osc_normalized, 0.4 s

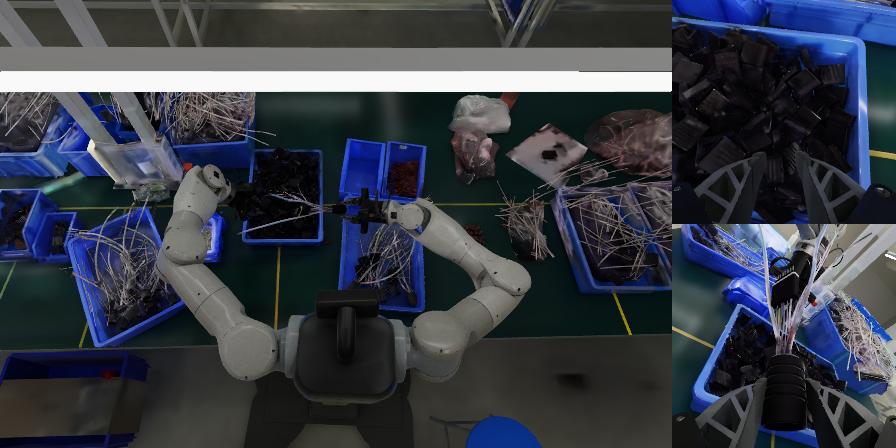R 477 -12 240, 29 89 -36, 78 0 62, 29. L 535 272 148, 9 -55 -83, -99 -16 0, 24. Camera -140 41 1283, 47 -3 -88, -3 -100 2

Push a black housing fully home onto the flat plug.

[0.000, 0.000, 0.000, 0.000, 0.000, 0.000, 1.00, 0.053, -0.088, -0.210, 0.119, 0.008, -0.039, 0.38]
